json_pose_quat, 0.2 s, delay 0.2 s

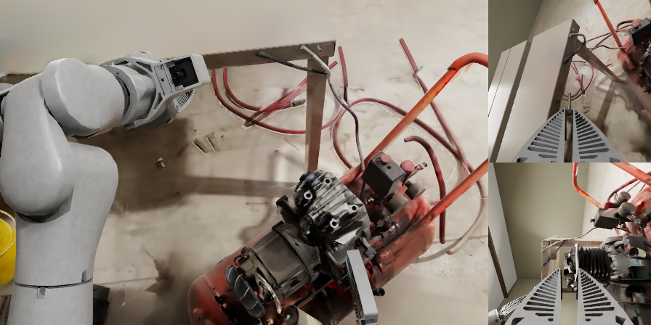R 584 68 655, 95 31 -5, -3 -5 -100, 27. L 778 384 839, 70 -1 -71, -65 -41 -64, 10. Camera 363 142 1353, 47 19 -86, 21 -97 -10
{"right": {"position": [0.584, 0.068, 0.655], "rotation": [0.551, -0.591, 0.416, -0.417], "gripper": 0.027}, "left": {"position": [0.778, 0.384, 0.839], "rotation": [0.204, -0.776, 0.505, -0.319], "gripper": 0.010}}

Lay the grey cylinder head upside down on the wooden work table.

{"right": {"position": [0.594, 0.063, 0.644], "rotation": [0.561, -0.581, 0.422, -0.412], "gripper": 0.028}, "left": {"position": [0.799, 0.433, 0.861], "rotation": [0.151, -0.886, 0.202, -0.389], "gripper": 0.004}}
